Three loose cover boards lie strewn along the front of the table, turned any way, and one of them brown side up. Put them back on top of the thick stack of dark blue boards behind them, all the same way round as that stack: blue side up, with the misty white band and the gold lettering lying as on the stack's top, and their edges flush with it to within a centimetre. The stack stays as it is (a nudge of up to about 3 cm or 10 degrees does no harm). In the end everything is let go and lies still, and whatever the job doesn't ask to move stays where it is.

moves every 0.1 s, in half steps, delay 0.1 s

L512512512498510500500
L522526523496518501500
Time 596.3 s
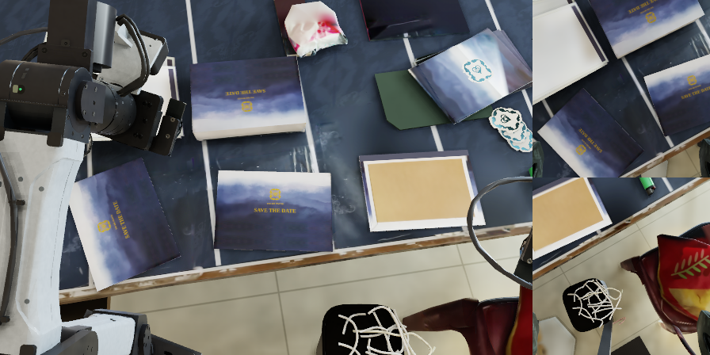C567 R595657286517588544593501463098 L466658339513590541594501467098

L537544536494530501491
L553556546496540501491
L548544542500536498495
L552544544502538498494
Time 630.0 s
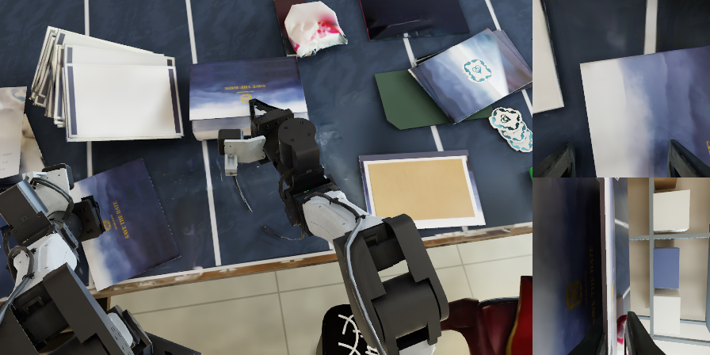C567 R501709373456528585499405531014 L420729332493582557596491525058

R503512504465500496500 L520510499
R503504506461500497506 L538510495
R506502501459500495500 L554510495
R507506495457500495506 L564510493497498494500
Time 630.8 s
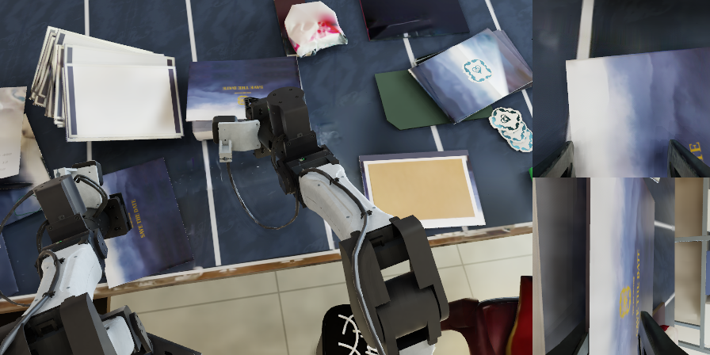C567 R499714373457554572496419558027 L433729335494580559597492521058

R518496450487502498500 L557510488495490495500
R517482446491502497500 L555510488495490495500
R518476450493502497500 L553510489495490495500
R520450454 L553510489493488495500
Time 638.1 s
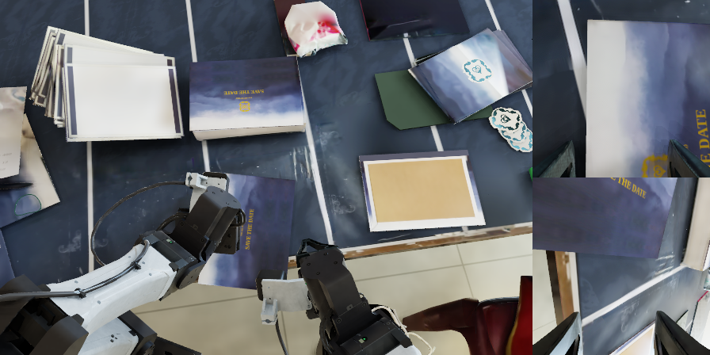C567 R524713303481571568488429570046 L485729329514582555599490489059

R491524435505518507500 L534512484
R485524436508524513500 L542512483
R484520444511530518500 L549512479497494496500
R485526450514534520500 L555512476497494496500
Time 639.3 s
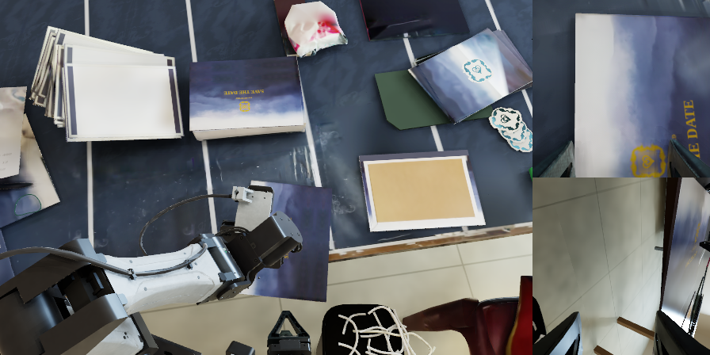C567 R516734279498556583501417556046 L503729323516582555599489488059

R498480513523510502500 L472444501
R502478512517508503500 L465434498499500504495
R503484508512506500500 L457432499499500506495
R505488505508504497500 L447446497498500511500
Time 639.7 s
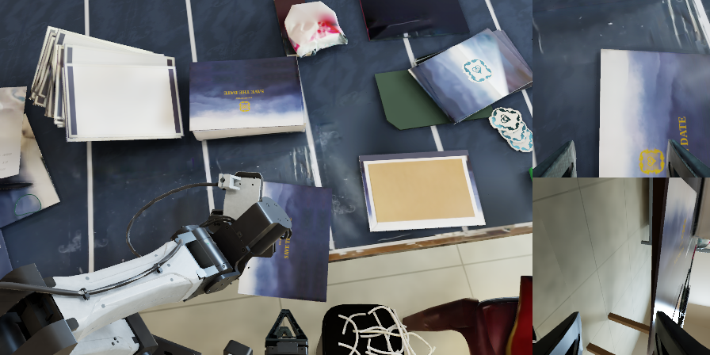C567 R515733280500549587504413549046 L500717326516580558599486491056

R505490503508504497500 L439454490496500513492
R505494503506502497500 L436456485496500513492
R504496501 L432452483496500511500
L451468486495500509500
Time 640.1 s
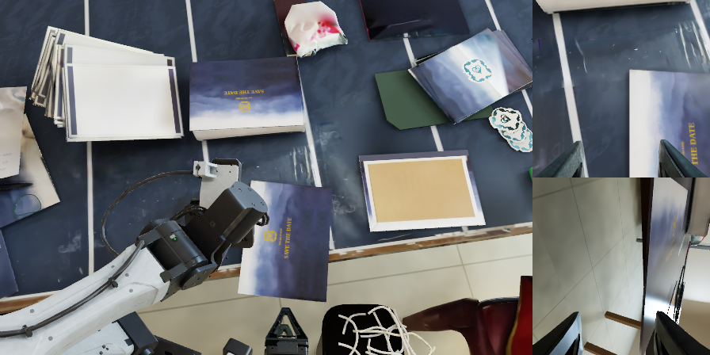C567 R515732281502546589505411546046 L490706326513578561599488493047

L450472480496502511494
L451478474496502511494
L449470474497500509500
L455468477499500506500
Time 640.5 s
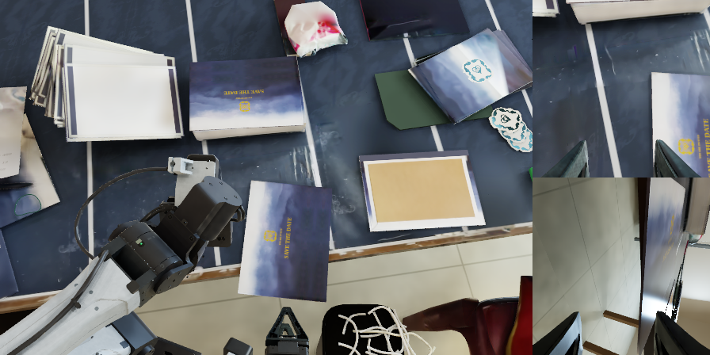C567 R515731281502545589505411545046 L482699324510578561599491495042

L469482483497502507500
L475494484495502507500
L479498483497502505500
L483494487
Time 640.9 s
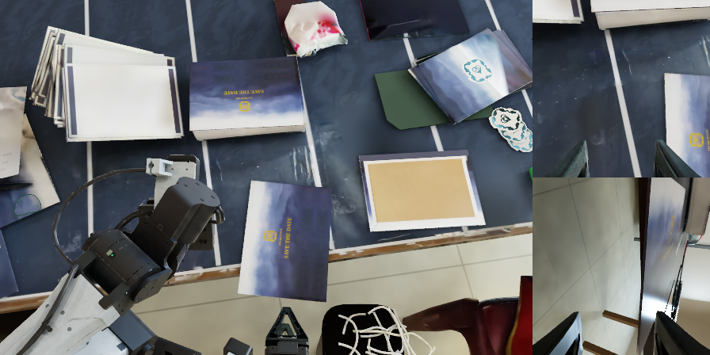C567 R515731281502545589504411545046 L476694322508578562600493496042

L486492488
L488492492
L490492492498502502500
L490494492
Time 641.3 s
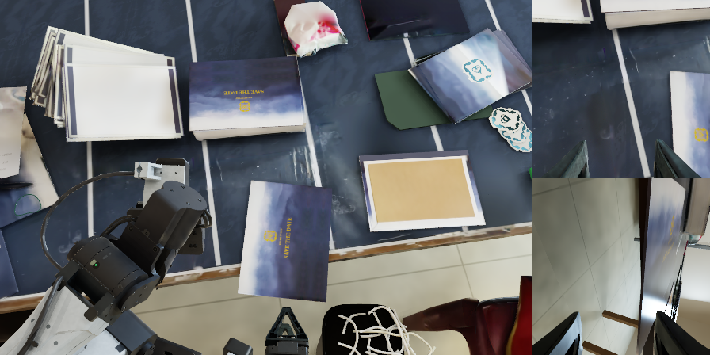C567 R515731281502545589504411545046 L473692320508577563600493496042

L491492493
L495496495
L500498498
L504502499
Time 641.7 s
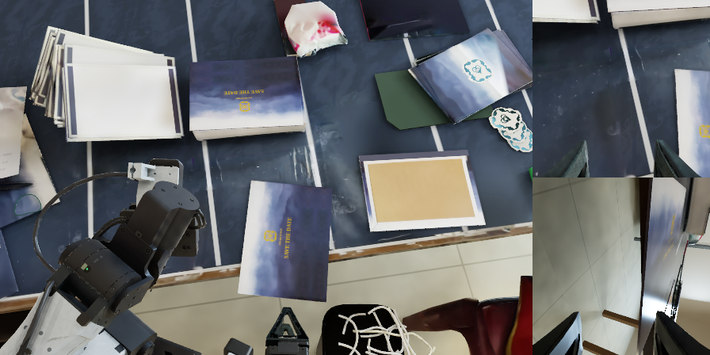C567 R516731281502545589504411545046 L471691319507578563600494496042

L506500501
L506500501
L506500501
L506500501
L504500501
L504500501
L503498504
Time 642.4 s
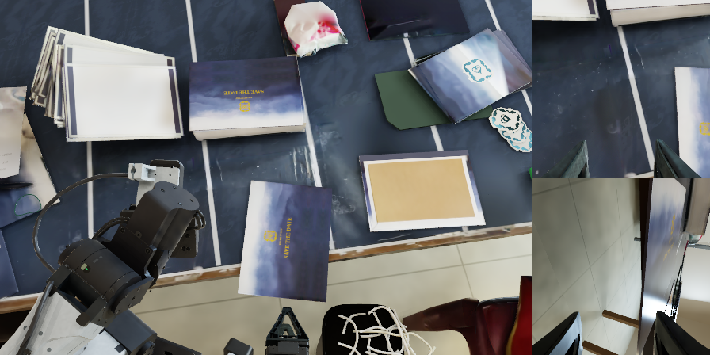C567 R516731281502545589504411545046 L471692319507578562600494496042

L503498504
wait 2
L502498502
L502498502
R500500512 L509472507504506497500
R500500522 L516448511504512497500
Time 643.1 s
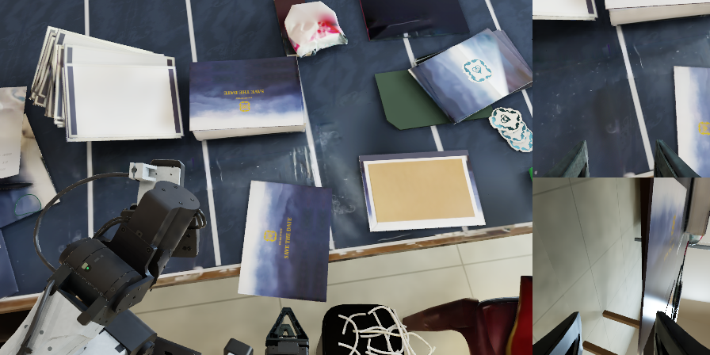C567 R516732281502546589504411545046 L472691319508578562600494495042

R502500544 L532432523508528497500
R500498561 L541436525506540501500
R494494550 L531468515503534504500
R487490551503494504493 L540474519507540503500
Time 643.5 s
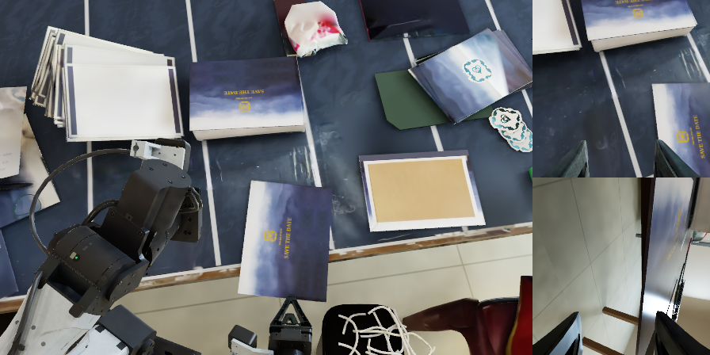C567 R518733287505547588503412547046 L476680323517575564598492484042

R484488558505494503493 L543474525511546502500
R487486555503496504483 L547468535518552501500
R485480545505496505486 L552462542524556500500
R479468530505494507477 L550466540530558499500
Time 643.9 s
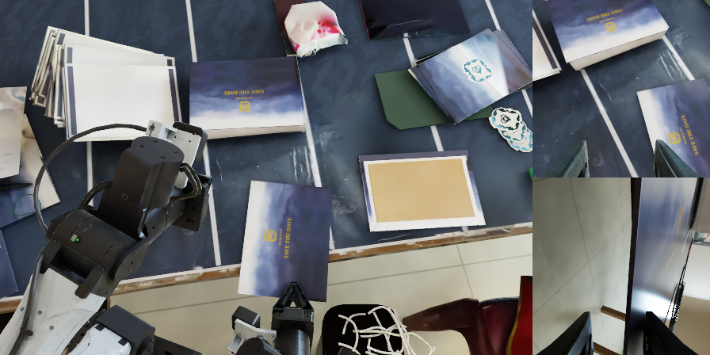C567 R519733293506547588502412547030 L482677327527573563594494466042

R480466524505494507484 L548464542535558500500
R483460521503496508481 L544468541539558501500
R487462518499496504487 L541476540541556503500
R491460516498494498490 L533486537543554503500
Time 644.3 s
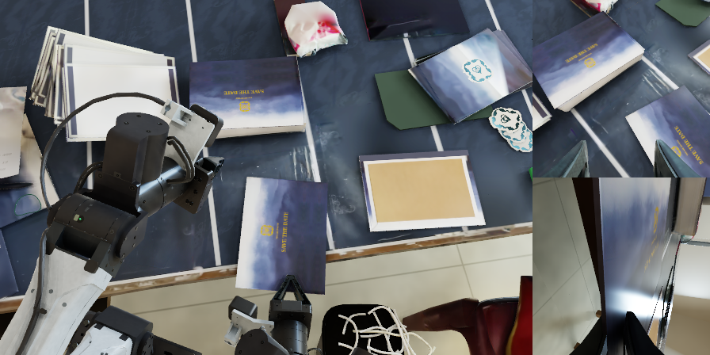C567 R517727297505542591505409542009 L487673334542565564583501444042

R496470511493494497493 L529496536541554505500
R499466518501492494495 L522502533544552507500
R501460528511494494500 L519502529546550508500
R500450536517492493500 L514508522550548508500
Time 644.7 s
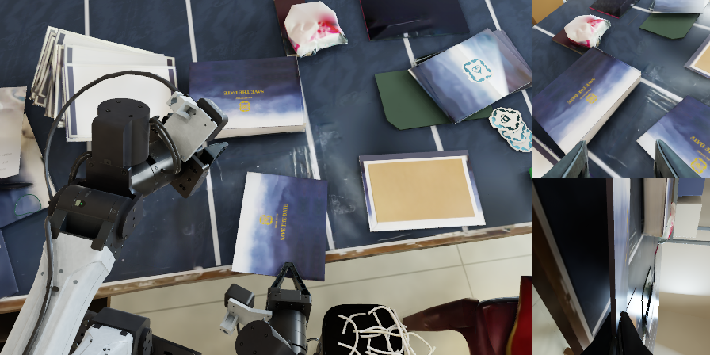C567 R517717301504536593506407536003 L489672341554555564569515429042

R499434543524494496500 L509508519550548508500
R496444533520494499500 L510504510539536505500
R490428538517490503499 L509504505538534506500
R486416547513484504499 L508508501539534505500
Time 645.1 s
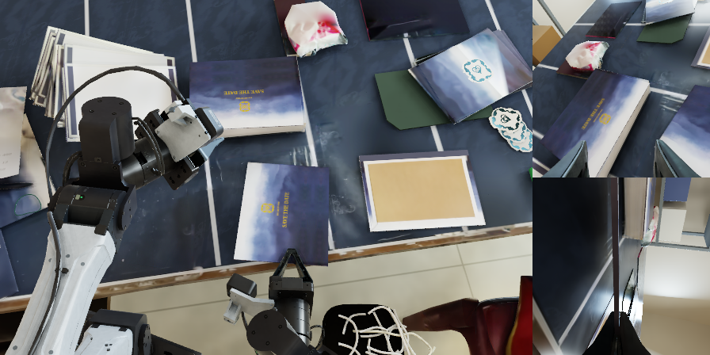C567 R517712305503531595500405531002 L489673344562545564556532423042

R486412547511484506499 L502514500533528504500
R481414554508478509499 L499524496536530508500
R481432556501470506499 L497522492542532509500
R490446559496466503499 L492530489548534510500
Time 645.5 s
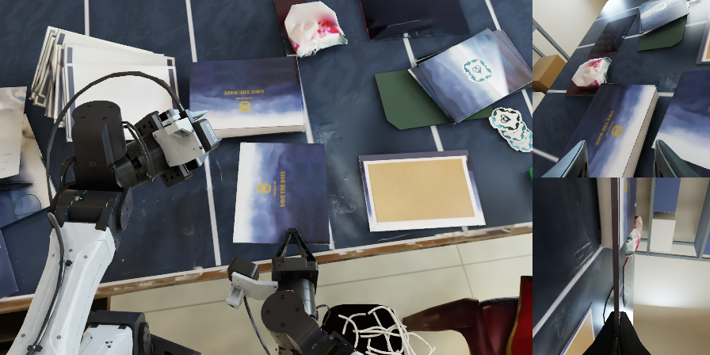C567 R517703312496529596499404529002 L488675345568536564545547424042

R490448557495464505499 L493532485551534512500
R486448549495460507499 L496530476555536513500
R487448545495458509499 L499526472557536514500
R492448538496456511499 L500528465557534514500
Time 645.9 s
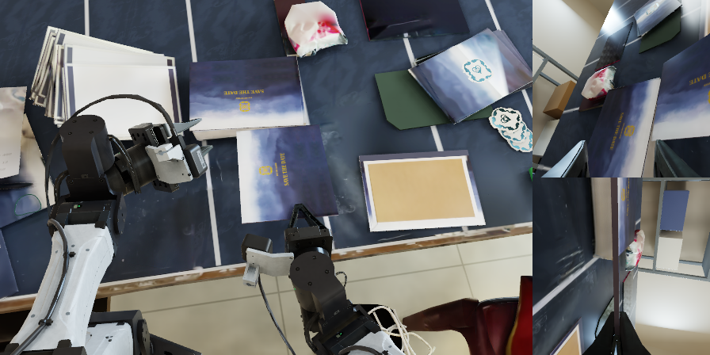C567 R520700321485535592496406535002 L485681344574527562533566432042

R495446531498456511499 L503530461557534514500
R496440525498456514499 L513532459556532517500
R498436521500458514499 L519530460556532517500
R492442512504466513499 L519520466543526513500
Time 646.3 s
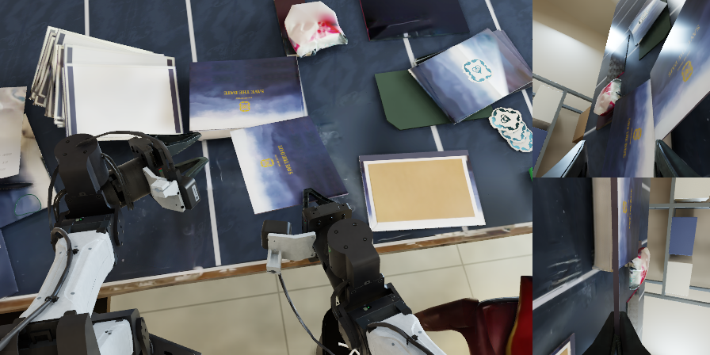C567 R524698327470541586494409541002 L485687340580518558519583448042

R491442506506468513499 L524514476530520509500
R494446503506472513499 L527510481522516508500
R499440504508474513499 L529516483513514506500
R504434510510478512499 L528522483507512505500
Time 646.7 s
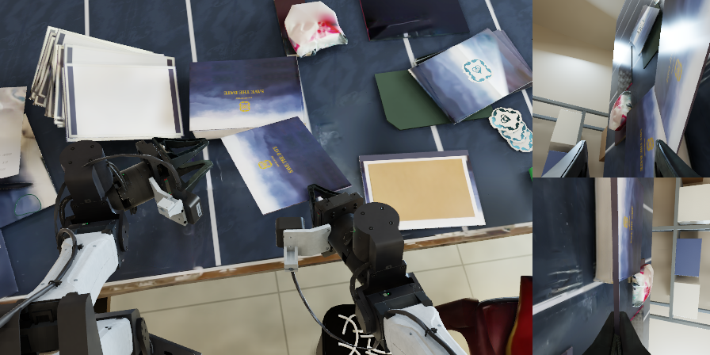C567 R525697327458543580494411544002 L488688338583513553509592462042

R497438507512482510499 L520524484503508504500
R495440505514482508499 L512520486
R498442502514484508499 L506520487
R505440505512484510499 L504520487494500499500
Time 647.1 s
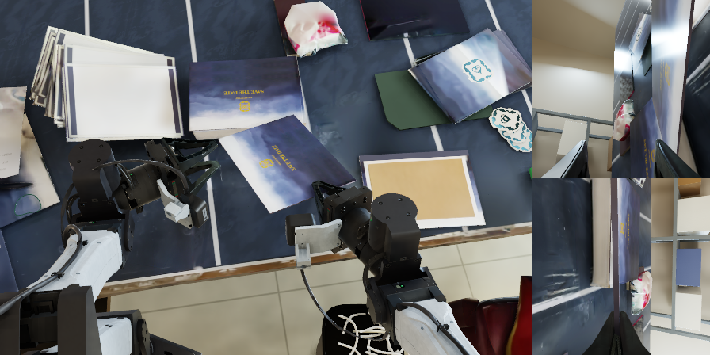C567 R526695328452542577494411545002 L490688337585513551506594467042

R505438507514486510499 L504520487492500499500
R499440506514488508499 L504522487492500499500
R494446503515490505499 L502516489492500499500
R492448503513492504499 L501510494494500499500
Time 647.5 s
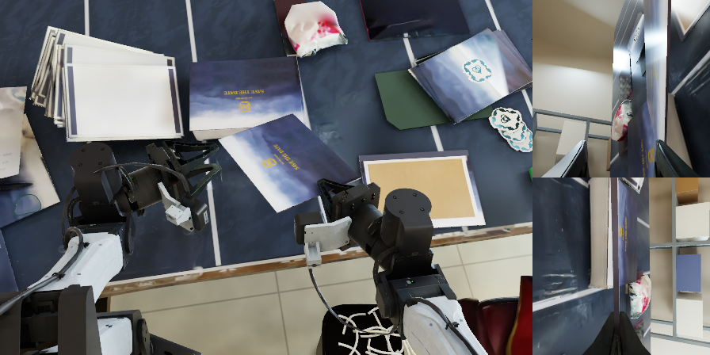C567 R528694328448541575495411546002 L491690336585513551506594466042

R495448505515494504499 L501506496
R497448507515496504499 L501504496
R497448509515496504499 L501504496
R499454508513496504499
